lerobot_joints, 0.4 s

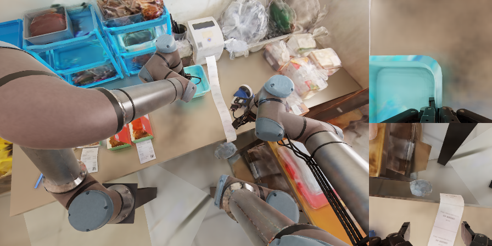R joints 73 -102 139 -126 -90 -42, 350 -276 91, 0 0 -100, -43 90 0, 77. L joints 55 -63 103 -138 -98 -51, 575 18 61, 5 -20 -98, -27 94 -21, 4. Camera 81 16 777, 37 -1 -93, 0 -100 2
{"right_j1.pos": 72.7, "right_j2.pos": -101.9, "right_j3.pos": 138.6, "right_j4.pos": -126.0, "right_j5.pos": -90.3, "right_j6.pos": -42.1, "right_grip.pos": 88, "left_j1.pos": 54.7, "left_j2.pos": -63.2, "left_j3.pos": 102.6, "left_j4.pos": -138.3, "left_j5.pos": -97.8, "left_j6.pos": -50.9, "left_grip.pos": 4}

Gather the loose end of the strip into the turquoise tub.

{"right_j1.pos": 73.8, "right_j2.pos": -104.3, "right_j3.pos": 149.8, "right_j4.pos": -134.9, "right_j5.pos": -90.3, "right_j6.pos": -31.4, "right_grip.pos": 88, "left_j1.pos": 54.7, "left_j2.pos": -63.2, "left_j3.pos": 102.6, "left_j4.pos": -138.3, "left_j5.pos": -97.8, "left_j6.pos": -50.9, "left_grip.pos": 0}
